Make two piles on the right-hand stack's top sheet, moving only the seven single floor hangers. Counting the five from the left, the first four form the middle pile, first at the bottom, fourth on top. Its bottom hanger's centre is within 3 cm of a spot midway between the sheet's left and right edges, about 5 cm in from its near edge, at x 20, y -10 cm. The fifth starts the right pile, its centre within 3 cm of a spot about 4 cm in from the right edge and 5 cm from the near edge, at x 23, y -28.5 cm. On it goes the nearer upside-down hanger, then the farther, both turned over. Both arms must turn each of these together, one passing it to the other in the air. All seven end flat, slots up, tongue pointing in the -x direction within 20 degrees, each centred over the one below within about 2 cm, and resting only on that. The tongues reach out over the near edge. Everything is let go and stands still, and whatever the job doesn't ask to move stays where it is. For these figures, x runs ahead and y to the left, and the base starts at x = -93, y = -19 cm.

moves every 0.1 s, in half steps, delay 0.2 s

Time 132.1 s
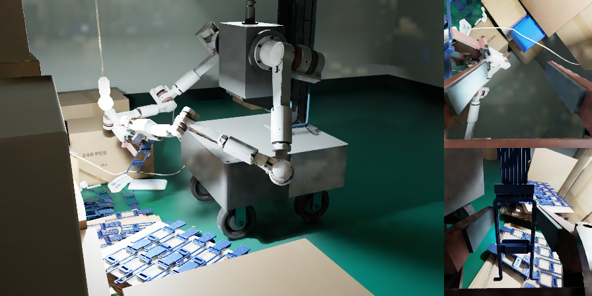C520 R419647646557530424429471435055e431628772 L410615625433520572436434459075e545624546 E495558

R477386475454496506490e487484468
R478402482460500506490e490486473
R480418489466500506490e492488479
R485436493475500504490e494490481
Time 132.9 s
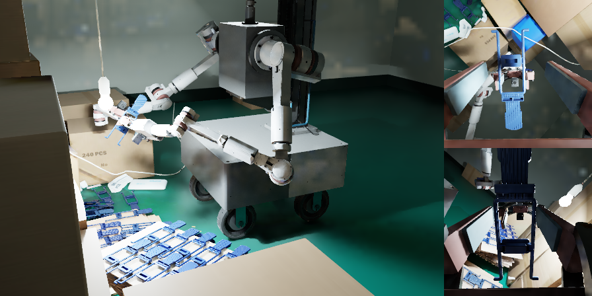C520 R411609639560493420436436458055e427623761 L410615625433520572436434459075e545624546 E495558

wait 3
L485504527e482508515
L459504579504502499500e446520543
L458498596504504499500e437520551
L480494552e466508527
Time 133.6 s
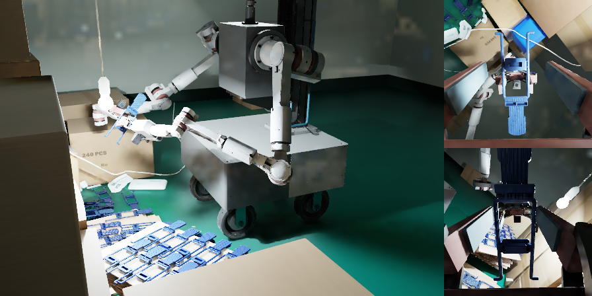C520 R411608638560491420436435459055e427623761 L408616628433520572436435459075e544625548 E495558

L497496514
hold
hold
hold
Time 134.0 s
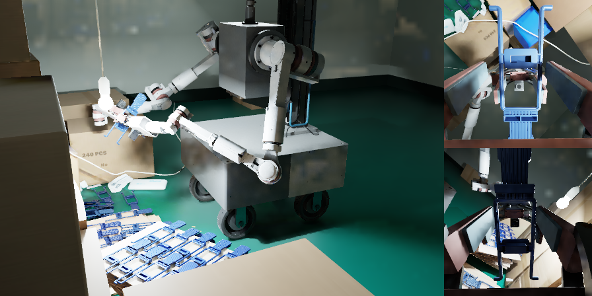C520 R411608638560491420436435459055e427623761 L404616639435519573435436459075e536628554 E495558

L500500500500500500469
L500500500500500500469
L500500500500500500477
L500500500500500500489
L500500500500500500489
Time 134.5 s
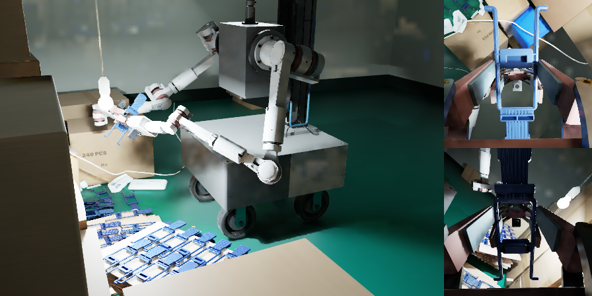C520 R411608638560492420436435459055e427623761 L404615638434518573436435459055e536628554 E495558

L500500500500500500489
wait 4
R500500500500500500520
R500500500500500500520
R500500500500500500515
hold
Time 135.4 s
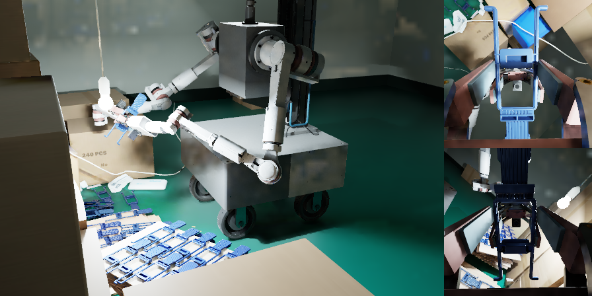C520 R411608638560491420436435459064e427623761 L404615638434518573436435459055e536628554 E495558

hold
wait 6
R485500525e495500515
R458498570e484496541
R451496578e482494547
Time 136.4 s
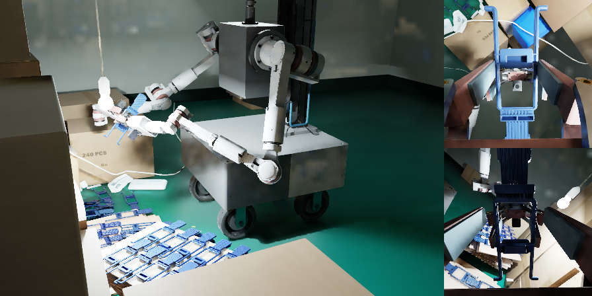C520 R411608639560491420436435459073e427623762 L404615638434518573436435459055e536628554 E495558

R471498543e491496527
R492500510
hold
hold
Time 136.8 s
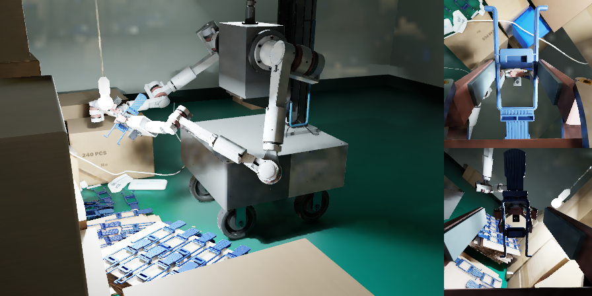C520 R404607650560491420436435459073e424622767 L404615638434518573436435459055e536628553 E495558

hold
R503510499504500499500e501502503
R505538497515500501500e504504508
R508576501527502501500e503506516
R511610506540504499500e506510525
R512646515552504501500e507510530
